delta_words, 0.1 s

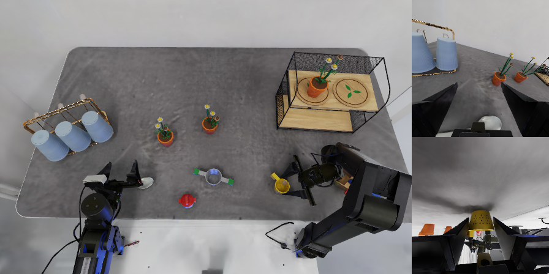R 265 861 197, -69 71 -13, 17 -1 -98, 49. L -280 771 248, 9 26 96, 96 -27 -1, 94. Camera 887, -1 91 41, 100 1 0

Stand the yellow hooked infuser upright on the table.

R right 1 down 7 away 2 tipright 1 close 42
